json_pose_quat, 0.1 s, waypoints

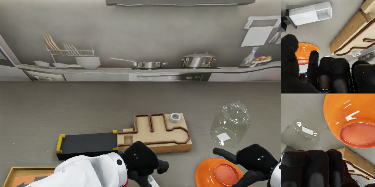R 382 -306 79, -2 23 -97, -98 -19 -2, 93, tips -55 -103 177, -62 -218 173, -13 -137 112, 2 -131 102, 13 -132 90. L 340 -46 111, -18 -37 -91, 81 -59 7, 38, tips -6 127 185, -5 179 183, 2 139 117, 13 138 107, 27 128 86. Camera 73 -8 682, 73 0 -68, 1 -100 1
{"right": {"position": [0.382, -0.306, 0.079], "rotation": [0.081, -0.767, 0.632, 0.081], "gripper": 0.093, "thumb": [-0.055, -0.103, 0.177], "index": [-0.062, -0.218, 0.173], "middle": [-0.013, -0.137, 0.112], "ring": [0.002, -0.131, 0.102], "little": [0.013, -0.132, 0.090]}, "left": {"position": [0.340, -0.046, 0.111], "rotation": [0.126, 0.875, 0.436, -0.168], "gripper": 0.038, "thumb": [-0.006, 0.127, 0.185], "index": [-0.005, 0.179, 0.183], "middle": [0.002, 0.139, 0.117], "ring": [0.013, 0.138, 0.107], "little": [0.027, 0.128, 0.086]}}

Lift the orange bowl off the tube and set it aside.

{"right": {"rotation": [0.078, -0.768, 0.631, 0.079]}, "left": {"position": [0.312, -0.077, 0.085], "rotation": [0.055, 0.924, 0.374, -0.062], "gripper": 0.037}}
